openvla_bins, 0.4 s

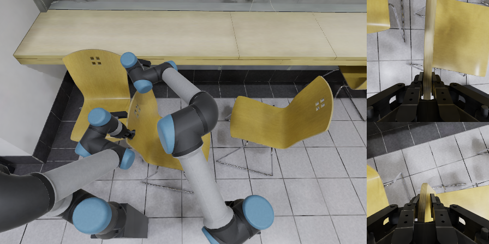R -224 -230 1183, 10 20 97, 96 24 -15, 14. L -284 80 1014, 15 35 92, 99 -8 -13, 11. Camera 988, 2 -52 -86

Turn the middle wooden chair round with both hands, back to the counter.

131 134 123 129 133 135 13 119 133 124 129 132 135 4
